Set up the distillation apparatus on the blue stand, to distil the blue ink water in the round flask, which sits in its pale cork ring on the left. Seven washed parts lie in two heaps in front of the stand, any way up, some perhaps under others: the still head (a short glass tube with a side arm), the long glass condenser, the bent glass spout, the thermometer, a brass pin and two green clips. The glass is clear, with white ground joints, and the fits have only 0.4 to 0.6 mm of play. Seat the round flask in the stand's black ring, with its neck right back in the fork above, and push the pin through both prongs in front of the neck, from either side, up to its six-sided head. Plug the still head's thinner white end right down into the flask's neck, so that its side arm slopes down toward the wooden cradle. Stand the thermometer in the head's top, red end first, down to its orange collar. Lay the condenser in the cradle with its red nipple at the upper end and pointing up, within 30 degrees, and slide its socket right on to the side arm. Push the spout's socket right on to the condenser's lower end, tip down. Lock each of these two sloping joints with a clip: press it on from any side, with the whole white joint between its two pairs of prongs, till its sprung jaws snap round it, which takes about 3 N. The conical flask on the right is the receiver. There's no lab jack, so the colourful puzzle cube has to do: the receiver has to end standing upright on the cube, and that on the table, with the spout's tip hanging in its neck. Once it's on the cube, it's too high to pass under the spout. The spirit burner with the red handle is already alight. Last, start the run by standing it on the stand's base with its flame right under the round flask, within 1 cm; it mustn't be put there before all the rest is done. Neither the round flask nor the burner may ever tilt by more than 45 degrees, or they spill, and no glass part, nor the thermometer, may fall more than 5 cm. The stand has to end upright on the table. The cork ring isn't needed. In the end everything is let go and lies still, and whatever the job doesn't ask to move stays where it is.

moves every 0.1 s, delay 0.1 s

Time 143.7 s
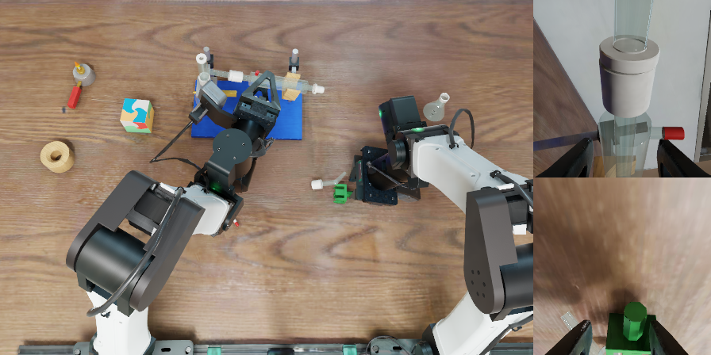C571 R541722319466594503495501400035 L499682359529504596524403496040

R500503496
R500502497
R500501498
hold
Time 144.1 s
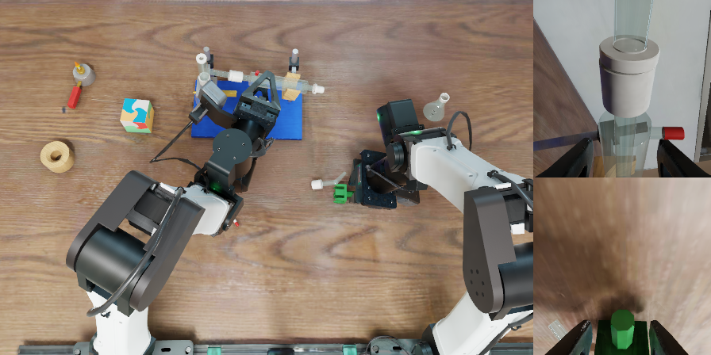C571 R541723318466594502494500400035 L499682359529504596524403496040

hold
hold
R500500500500500500465
R500500500500500500465
R500500500500500500489
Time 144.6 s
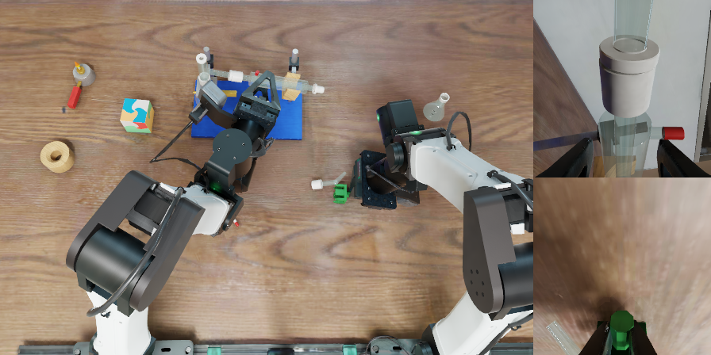C571 R541723318466594502494499400012 L499682359529504596524403496040

R500500500500500500490
R500500500500500500490
R500500500500500500490
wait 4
R500496500501500501490 L500499500
R500493500
R498492499 L500499494
R496490500 L501501488
R494483505504500501490 L501503481
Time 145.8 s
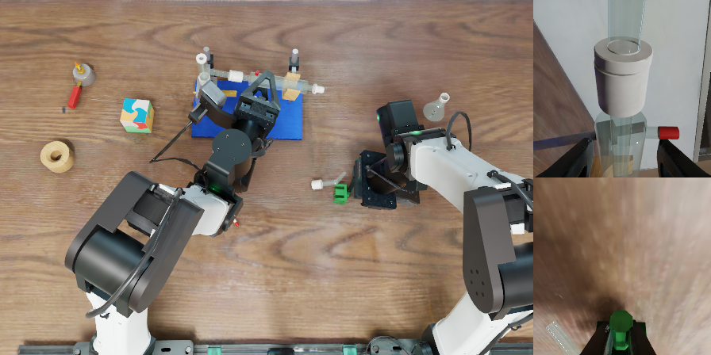C571 R541723318466594502494499400011 L499682358529503596524403496040

R493476511506500501490 L502504478
R495469512507500501490 L499508475497500501500
R496464514507500502490 L496510474495500503500
R496458514509499501490 L488511478490501504486
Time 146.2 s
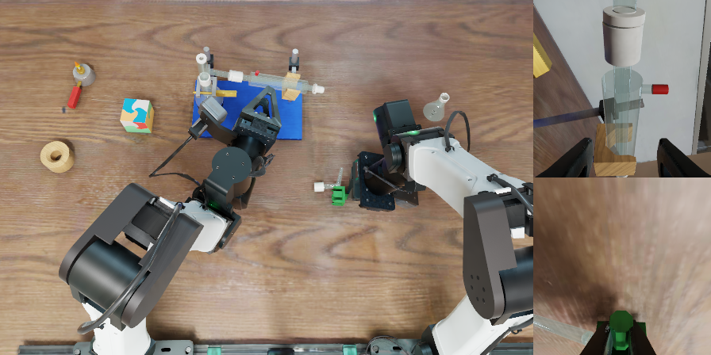C571 R540721316466594500494498400011 L500683350530504595525403497040

R494455514510497500490 L481512483486503506486
R491454512512494498490 L478511485483505506492
R489455511515491496490 L478510486482507505500
R486457508518487494490 L483504488483508504500
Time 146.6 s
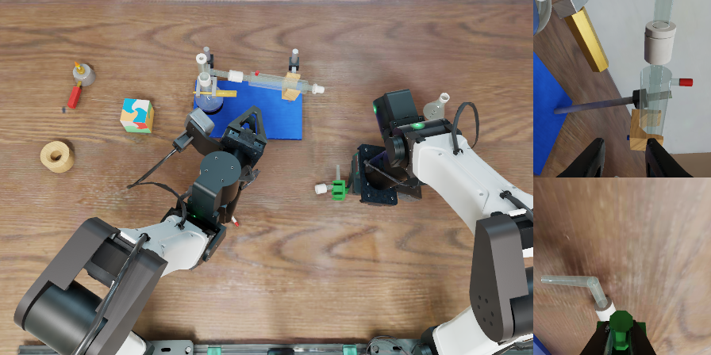C571 R537711316469595503498503400011 L492687343530527592535408516026

R485459507520484492490 L487497491484510503500
R485459506521482492490 L488497491483510504500
R486459505521482491490 L488495493484511504500
R487457504522483491490 L489494493485512505500
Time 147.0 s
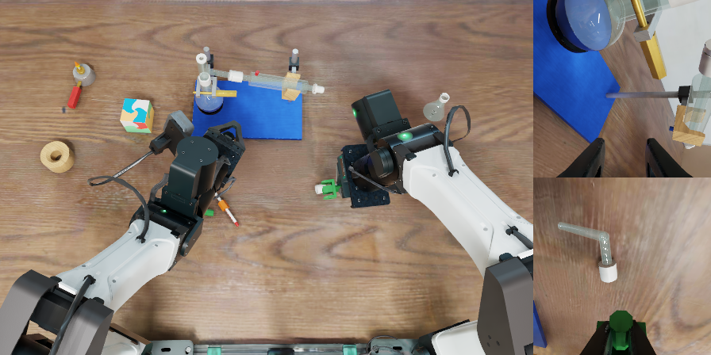C571 R532704315474596511514515402011 L484691338532549581542416534026

R487456503522483491490 L488497492484512506500
R488454502523483491490 L488499492484512506500
R489454502523483491490 L487500493484512506500
R487453508524484492490 L486501493484512506500
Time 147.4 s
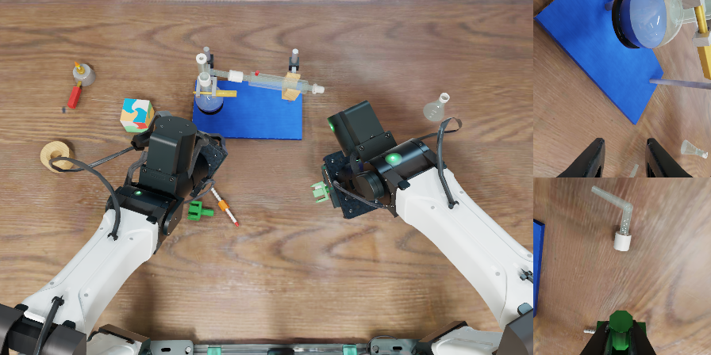C571 R526694312480595525536531412011 L476695332532573561553433552026

R486453513525484493490 L485503493483512506500
R485459520524485492490 L485508494482511507500
R484464525524485491490 L484513493481511507500
R483463527525485491490 L481513493481511508500
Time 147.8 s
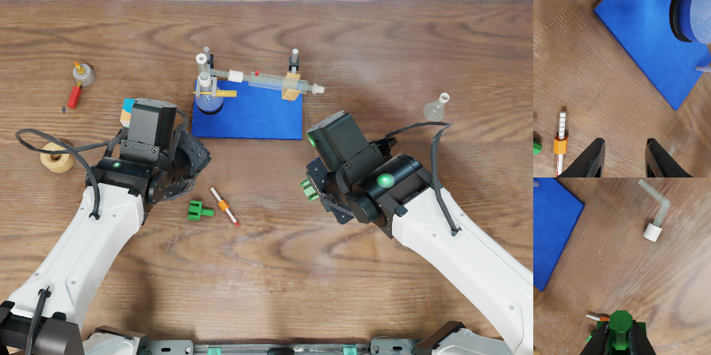C571 R522688313482591537551541424011 L470697327529586542562449560026

R483462527524485490490 L477511494481510509500
R483460526524486490490 L477510495482510509500
R481458526525487490490 L478510494482510509500
R481457523525487489490 L477512493481510509500
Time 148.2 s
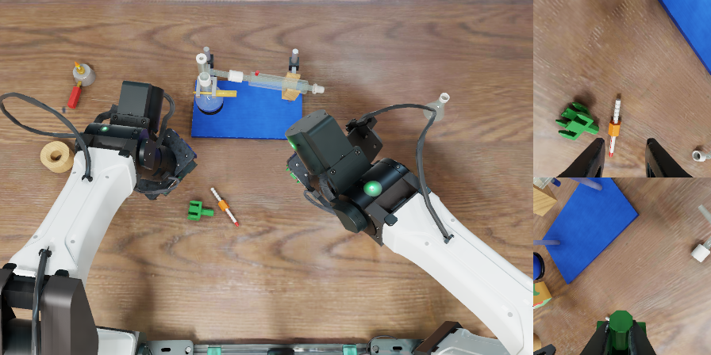C571 R515680319482583553565551444011 L463700321523596517571471564026

R480455522525488489490 L475513493481509509500
R480452520525489489490 L475513490481510510500
R480450519525490488490 L476514485480511510500
R480448516525491488490 L484510492487509508500
